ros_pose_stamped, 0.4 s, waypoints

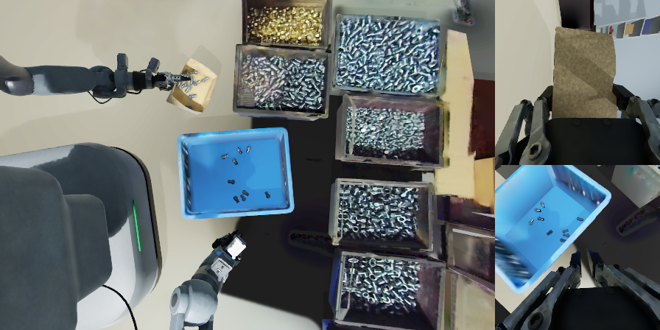R 346 -88 183, 37 30 -88, 62 -78 0, 14. L 257 471 111, 97 -11 -21, 20 -12 97, 79. Camera 400 56 1058, 2 8 -100, 98 -18 0
right_pose: {position: {x: 0.3459, y: -0.0878, z: 0.1828}, orientation: {x: -0.915, y: -0.320, z: -0.232, w: 0.082}}
right_gripper: {position: 0.0140}
left_pose: {position: {x: 0.2571, y: 0.4706, z: 0.1114}, orientation: {x: 0.605, y: 0.491, z: 0.438, w: 0.448}}
left_gripper: {position: 0.0792}

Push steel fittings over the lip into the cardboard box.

right_pose: {position: {x: 0.3465, y: -0.0879, z: 0.1831}, orientation: {x: -0.914, y: -0.322, z: -0.232, w: 0.081}}
right_gripper: {position: 0.0142}
left_pose: {position: {x: 0.2668, y: 0.4787, z: 0.0892}, orientation: {x: 0.628, y: 0.494, z: 0.434, w: 0.416}}
left_gripper: {position: 0.0758}
